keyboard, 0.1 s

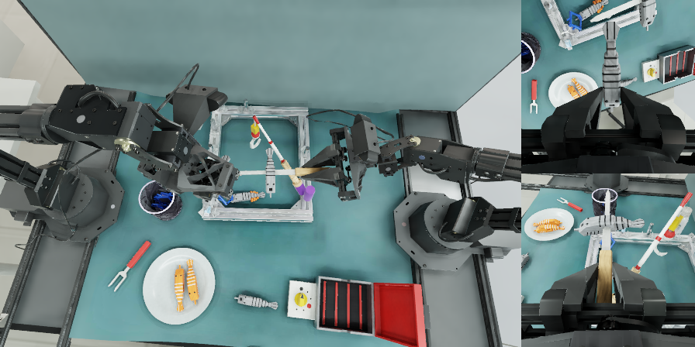R 103 590 234, -92 40 -5, -6 -1 100, 15. L -88 482 158, 25 97 -3, 92 -25 -30, 20. Camera 802, 1 93 36, 100 -1 0

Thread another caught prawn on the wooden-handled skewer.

R> x15 L> a5 f7 w4 q2 j2 x15
